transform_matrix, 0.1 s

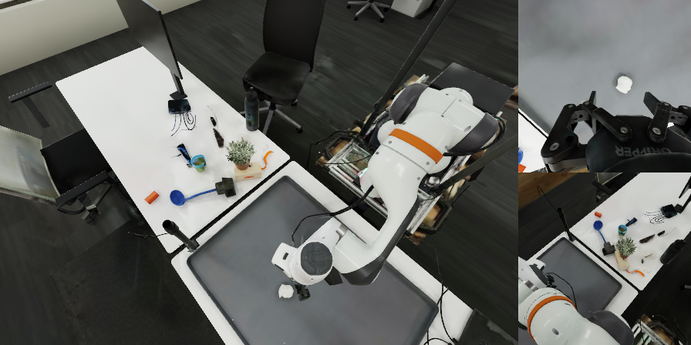R 618 13 144, 0 0 -100, 49 87 0, 88. Camera 771 -6 1002, -35 -38 -86, -74 67 0
matrix: -0.873 0.488 0.001 0.618 0.488 0.873 -0.003 0.013 -0.002 -0.002 -1.000 0.144; gripper: 0.088

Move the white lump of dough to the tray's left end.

matrix: -0.850 0.527 -0.004 0.646 0.527 0.850 0.001 0.021 0.005 -0.001 -1.000 0.123
